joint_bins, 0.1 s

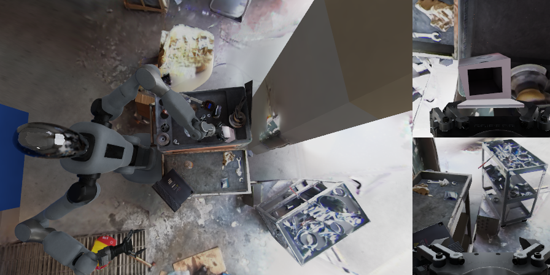R joints -143 49 111 121 54 -31 -48, 298 -473 173, 76 28 -58, 35 -94 0, 102. L joints 125 61 -72 -85 15 -6 52, 699 235 163, 59 20 -78, -34 94 -1, 84. Camera 602 -21 1305, -3 17 -98, 99 14 0

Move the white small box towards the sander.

128 128 128 128 128 128 128 255 132 132 129 138 132 120 126 107
